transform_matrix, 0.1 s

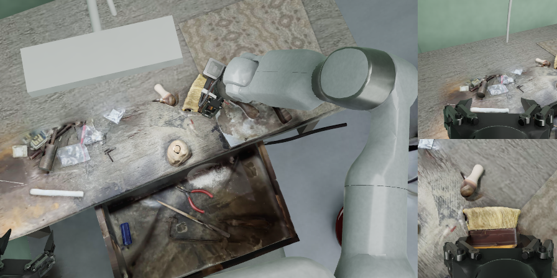R 568 -123 19, 24 21 -95, 80 -60 7, 89. L 295 331 224, 78 -22 -58, -27 -96 1, 89. Camera 118 -10 1330, 25 -6 -97, -24 -97 0
right matrix: 0.555 0.796 0.242 0.568 0.771 -0.601 0.211 -0.123 0.313 0.070 -0.947 0.019; gripper: 0.089
left matrix: 0.560 -0.268 0.784 0.295 -0.146 -0.963 -0.225 0.331 0.816 0.011 -0.578 0.224; gripper: 0.089

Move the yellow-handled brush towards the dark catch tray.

right matrix: 0.555 0.797 0.240 0.563 0.772 -0.600 0.209 -0.120 0.311 0.070 -0.948 0.021
